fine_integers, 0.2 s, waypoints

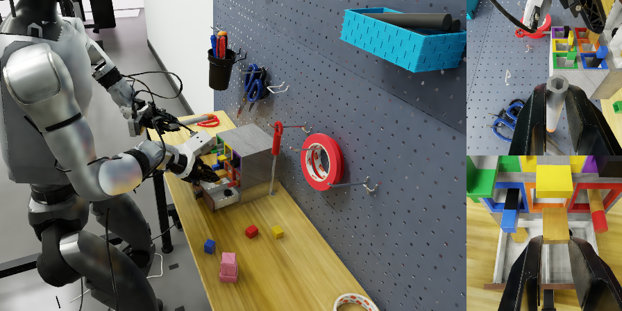R 290 10 70, 78 21 -60, 27 -96 1, 21. L 218 143 150, 67 -74 0, -1 -1 -100, 15. Camera 162 -711 605, 20 81 -55, 97 -24 0
28967,955,7040,-26855,-3751,-13535,2072,21779,14347,14994,-7057,17882,-18065,1484

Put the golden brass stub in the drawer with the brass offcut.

26212,1896,7211,-27874,-4033,-11254,0,21779,14347,14993,-7074,17869,-18064,0
